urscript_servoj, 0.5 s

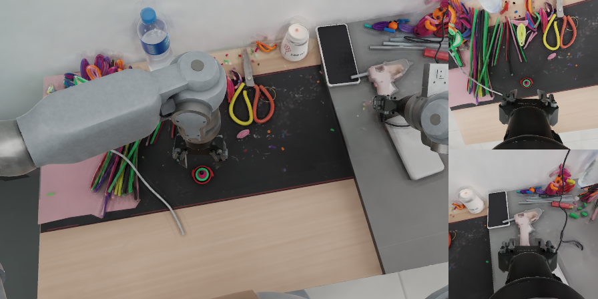R joints -144 -13 61 104 117 -4 29, 429 -463 40, 48 -11 -87, -26 -96 -2, 58. L joints -6 -70 67 -90 -167 30 -81, 366 -14 80, -12 3 -99, -26 -96 0, 62. Camera 104 -2 989, 30 -7 -95, -23 -97 0
servoj([-2.5220, -0.2349, 1.0731, 1.8223, 2.0386, -0.0778, 0.5008]) # right
rq_move(111) # right
servoj([-0.0998, -1.2260, 1.1709, -1.5779, -2.9068, 0.5236, -1.4063]) # left
rq_move(101) # left

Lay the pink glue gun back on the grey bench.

servoj([-2.2702, 0.1847, 1.2140, 2.0990, 1.9430, -0.5134, 0.7278]) # right
rq_move(110) # right
rq_move(100) # left
